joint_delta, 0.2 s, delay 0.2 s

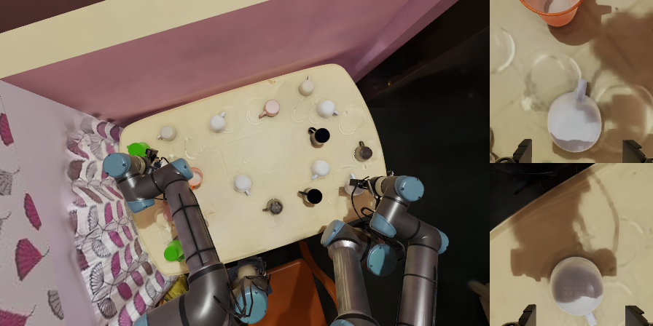R joints 43 -121 147 -116 -90 -17, 256 -329 92, 0 0 -100, 50 87 0, 88. L joints 99 -63 92 -119 -90 -41, 605 478 91, 0 0 -100, -77 64 0, 87. Camera 453 134 1162, 4 -3 -100, -32 -95 1

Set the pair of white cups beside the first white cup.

R490551569381500490500 L500499501501500500501
